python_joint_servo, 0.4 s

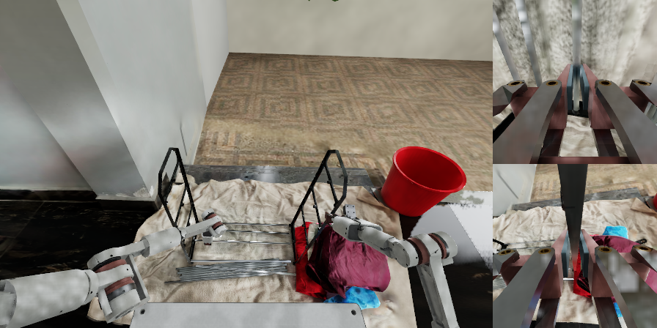R joints 99 -80 -98 -120 7 83 18, 521 -263 401, 70 7 -71, -3 -99 -13, 11. L joints -118 -102 146 -29 -4 55 38, 623 177 38, 19 12 -97, -98 3 -18, 8. Torso joints 101. Base. Camera 113 1 1045, 71 0 -71, 0 -100 0
right.servo_j([1.727, -1.395, -1.711, -2.099, 0.129, 1.444, 0.316])
right.gripper.move(0.011)
left.servo_j([-2.055, -1.788, 2.541, -0.507, -0.066, 0.954, 0.669])
left.gripper.move(0.008)
torso.move(0.101)
base.move(0.000, 0.000, 0.000)

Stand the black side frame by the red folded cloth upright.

right.servo_j([1.754, -1.437, -1.773, -2.096, 0.044, 1.479, 0.319])
right.gripper.move(0.000)
left.gripper.move(0.000)
